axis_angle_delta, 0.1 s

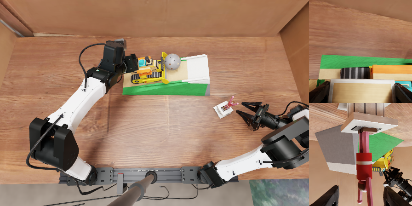R 279 -419 117, 58 72 -38, -77 64 2, 42. L 485 74 182, 70 -26 -66, -5 -95 31, 63. Camera 53 -33 850, 33 0 -95, -1 -100 0

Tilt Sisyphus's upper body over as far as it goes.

right gripper: 4.4
left position: -0.3 -5.7 1.9; rotation: -0.87 0.03 -0.49 4.5; gripper: 2.2
